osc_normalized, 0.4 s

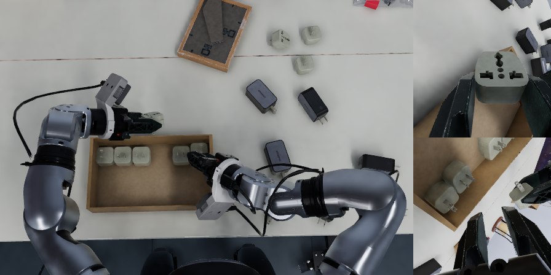R 286 26 103, 54 60 -59, -7 73 67, 20. L 357 111 101, 17 -81 -55, -53 -55 65, 36. Camera 54 11 917, 31 -1 -95, -2 -100 0

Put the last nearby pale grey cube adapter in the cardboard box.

[-0.065, -0.058, 0.083, 0.449, -0.081, 0.023, 0.52, -0.114, -0.104, 0.116, -0.322, 0.186, -0.049, 0.39]
